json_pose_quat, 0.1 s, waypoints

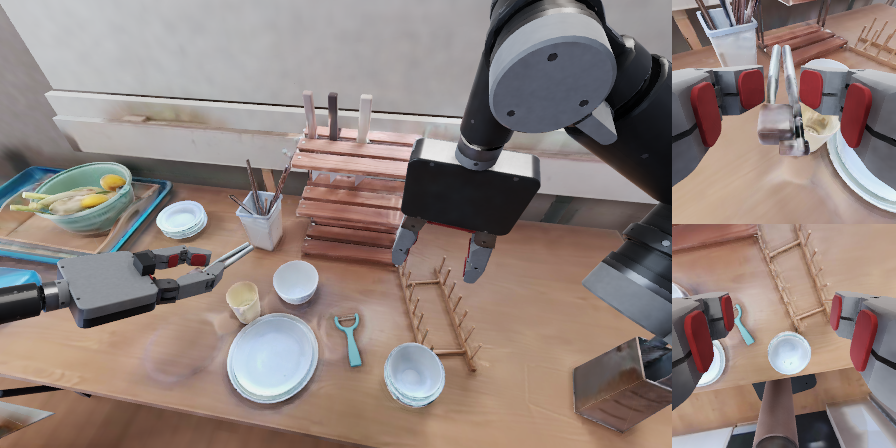R 435 -181 279, 18 -7 -98, -36 -93 1, 106. L 524 267 167, 60 -62 -50, -72 -70 1, 24. Base. Camera 78 -1 741, 71 -1 -71, -1 -100 0
{"right": {"position": [0.435, -0.181, 0.279], "rotation": [0.020, 0.979, -0.181, 0.094], "gripper": 0.106}, "left": {"position": [0.524, 0.267, 0.167], "rotation": [0.198, 0.798, -0.334, 0.461], "gripper": 0.024}, "base": [0.000, 0.000, 0.000]}

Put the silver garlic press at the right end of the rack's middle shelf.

{"right": {"rotation": [0.019, 0.979, -0.183, 0.093]}, "left": {"position": [0.523, 0.266, 0.166], "rotation": [0.197, 0.797, -0.336, 0.461], "gripper": 0.023}, "base": [-0.006, -0.019, -0.004]}
